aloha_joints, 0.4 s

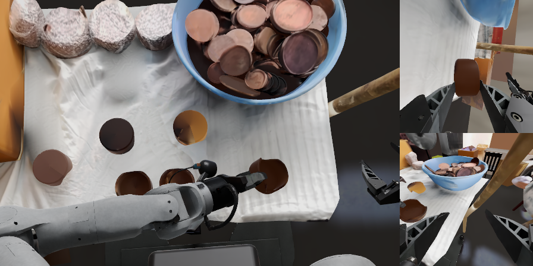R joints -124 -78 153 -122 0 28 80, 264 -408 180, 77 29 -57, 38 -92 4, 82. L joints 57 -51 0 -117 -126 -11 18, 241 -149 79, 27 -84 -48, 15 -45 88, 46. Camera 109 0 1067, 25 -2 -97, -6 -100 0
[0.993, -0.882, 0.005, -2.050, -2.201, -0.199, 0.307, 0.56, -2.158, -1.357, 2.677, -2.127, 0.007, 0.485, 1.398, 1.00]

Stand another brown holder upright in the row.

[1.009, -0.888, 0.024, -2.005, -2.157, -0.193, 0.252, 0.01, -2.158, -1.357, 2.677, -2.127, 0.007, 0.485, 1.398, 1.00]
